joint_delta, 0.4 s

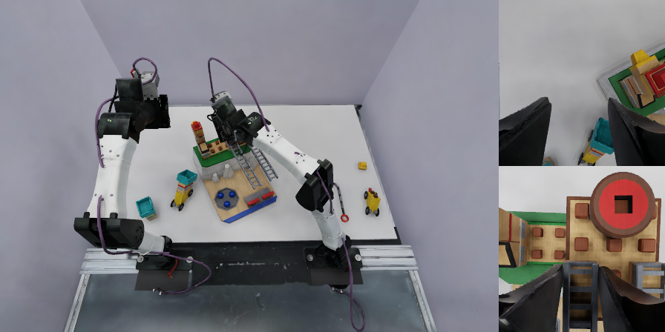R joints 47 126 131 -49 16 13, 408 84 223, 68 33 -65, 45 -89 2, 31. L joints 0 84 101 -52 0 0, 382 296 329, 80 -2 -60, -2 -100 0, 56. Camera -173 14 950, 51 -2 -86, -1 -100 1

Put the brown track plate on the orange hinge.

R499495501523504502486 L500500500500500500499
